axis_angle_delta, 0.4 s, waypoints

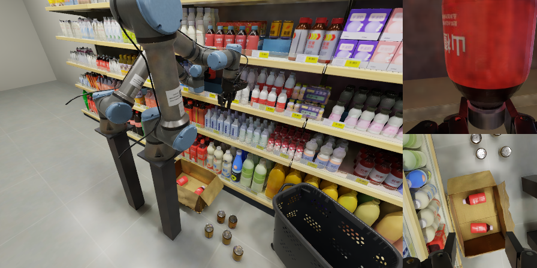R 376 -348 880, -2 4 -100, -99 17 3, 49. L 789 14 1040, 98 21 7, -21 98 0, 33. Camera -455 -775 1298, 69 49 -54, 58 -81 0

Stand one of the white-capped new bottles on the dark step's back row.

right position: -0.3 -0.3 -0.7; rotation: 0.41 0.90 0.16 0.2; gripper: 5.2
left position: 0.0 0.0 0.0; rotation: -0.08 -0.56 -0.82 0.1; gripper: 0.6
